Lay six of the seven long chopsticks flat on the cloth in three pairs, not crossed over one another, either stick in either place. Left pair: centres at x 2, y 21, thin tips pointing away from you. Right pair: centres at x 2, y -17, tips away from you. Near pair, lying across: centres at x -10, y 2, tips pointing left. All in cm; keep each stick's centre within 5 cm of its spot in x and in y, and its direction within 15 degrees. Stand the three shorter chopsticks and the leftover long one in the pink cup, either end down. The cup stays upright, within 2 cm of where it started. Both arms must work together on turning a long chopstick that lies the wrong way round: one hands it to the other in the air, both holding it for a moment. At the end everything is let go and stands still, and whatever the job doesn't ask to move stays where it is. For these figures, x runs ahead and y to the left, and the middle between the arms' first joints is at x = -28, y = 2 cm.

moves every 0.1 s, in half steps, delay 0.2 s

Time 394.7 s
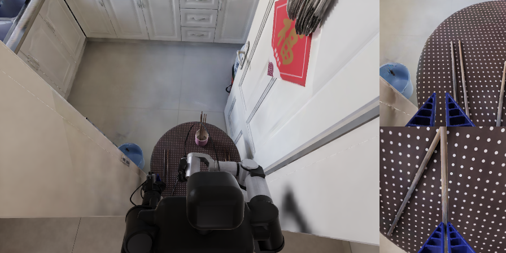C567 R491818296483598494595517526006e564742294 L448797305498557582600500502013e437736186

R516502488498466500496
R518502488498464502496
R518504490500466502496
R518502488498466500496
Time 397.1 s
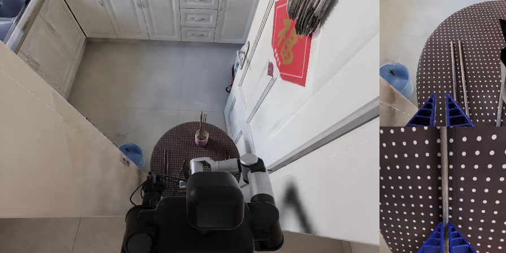C567 R510827284500597476498524597014e566736299 L448797305498557582600500502013e437736186

hold
hold
R500490500
R500478500
R500458500
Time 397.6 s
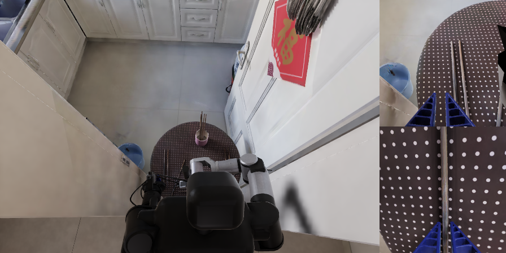C567 R509827283500597476498524597013e566736299 L448797305498557582600500502013e437736186

R500444502
R498464502
R498488502
hold
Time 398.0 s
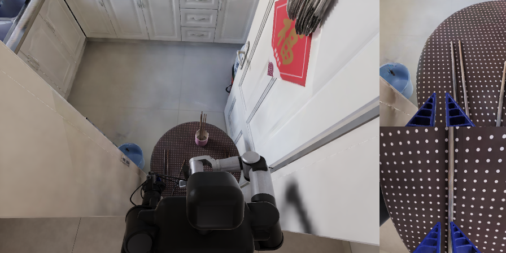C567 R510819284500597476498524597013e567733301 L448797305498557582600500502013e437736186

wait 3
R498500500500502498500e496500501
R494502501500508498500e496500501
R489502504502516500500e494500501
R485502507502524498500e494498501
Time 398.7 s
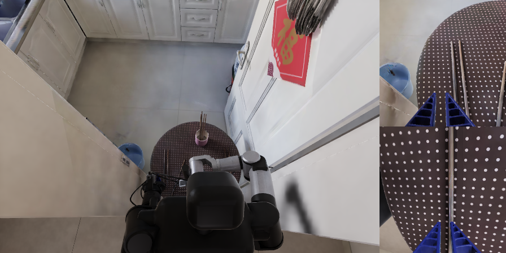C567 R509818284500597476501524597013e567733301 L448797305498557582600500502013e437736186

R480504510502530498500e490498502
R474504512502538498500e488498503
R472504514501542496500e486496503
R470504514501546496500e484496503
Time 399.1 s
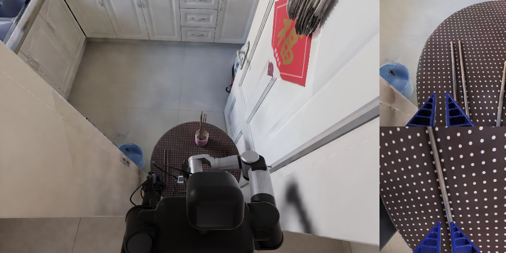C567 R506819285497597477524523594013e565732302 L448797305498557582600500502013e437736186

R467504517503552495500e484496503
R465506518501554496500e484496501
R463506518499554496500e482496502
R465504520499558494500e482496502
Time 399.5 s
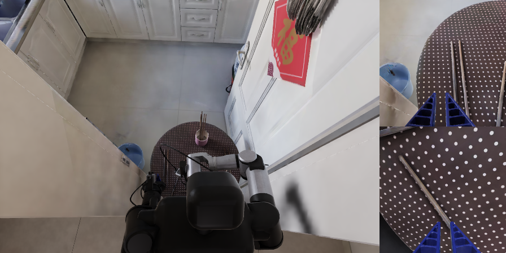C567 R498819288492598480558521579013e562732302 L448797305498557582600500502013e437736186

R463504520499558494500e482494502
R462504522499558496500e482494502
R464502522497558497500e484494501
R466502522495556497500e484496501
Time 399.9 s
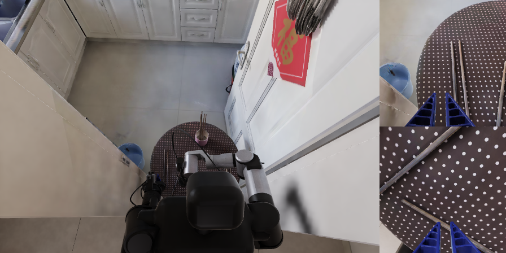C567 R491820293487598484587519545013e559731303 L448797305498557582600500502013e437736186

R466502522495554497500e482496502
R466502522495552497500e484494501
R468500521497548497500e484496501
R473500518498544498500e488496501
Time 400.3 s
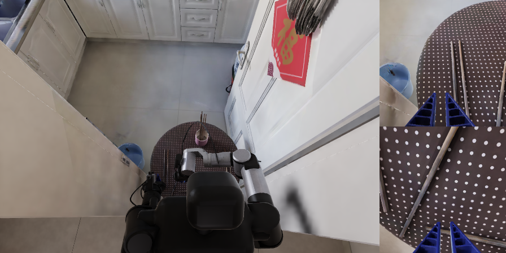C567 R484820296484598486598518509013e556730303 L448797305498557582600500502013e437736186

R475500518496538499500e490496500
R481502516496532499500e488496501
R482500512498526500500e492498500
R488500509498518500500e494498499
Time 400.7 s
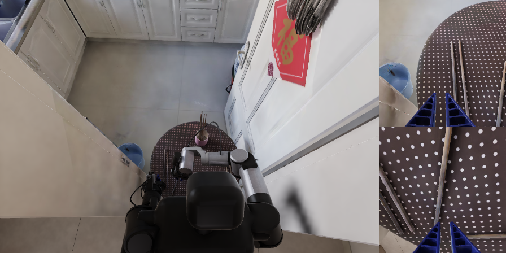C567 R478820300480597488595516474013e553729303 L448797305498557582600500502013e437736186

R493502506498510500500e494500499
R498502502e496500499
hold
hold
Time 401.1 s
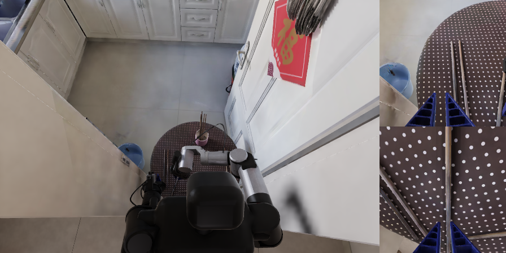C567 R476820301479597489593516466013e552729303 L448797305498557582600500502013e437736186

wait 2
R498520500
R498538500
R502538500
R502528502
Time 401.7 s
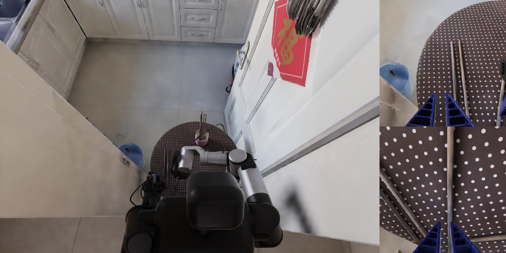C567 R476823301479597489593516466013e551730302 L448797305498557582600500502013e437736186

R500518502
R502514502
R502508502502500498487
R502504500502498498487
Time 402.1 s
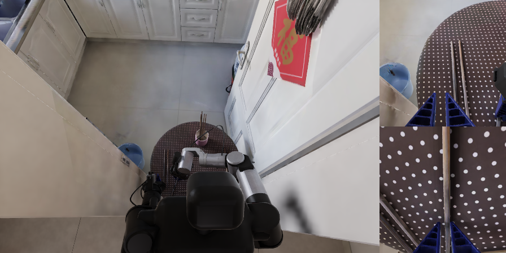C567 R476827301479597489592516465013e550732301 L448797305498557582600500502013e437736186

hold
hold
R503502503
R503494503
